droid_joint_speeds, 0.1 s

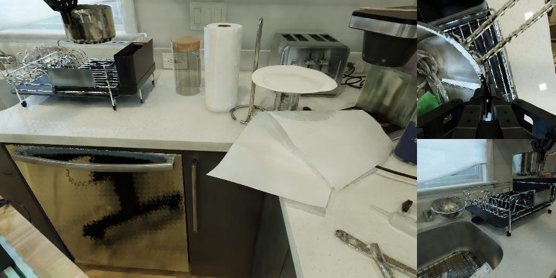R joints -170 -83 91 -101 -90 86, 516 232 296, 5 2 -100, -97 -25 -5, 5. Camera 69 -602 423, 68 47 -57, 57 -82 0

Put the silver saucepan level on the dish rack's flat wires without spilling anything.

[0.02, 0.06, 0.01, -0.07, 0.00, 0.02, 1.00]
